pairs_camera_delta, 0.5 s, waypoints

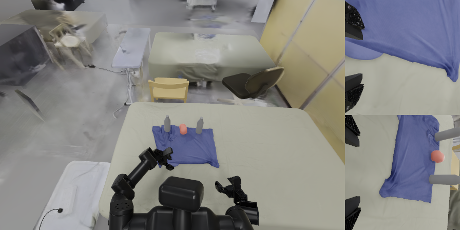R 355 463 1214, -24 -19 95, 96 -16 21, 82. L -1 398 1383, 57 45 69, 24 71 -66, 60. Camera 1339, 2 -68 -73

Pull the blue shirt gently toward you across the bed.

L: position x=+3 y=+7 z=+27 rotation rx=+0.0 ry=+0.3 rz=+0.2 grip=-1
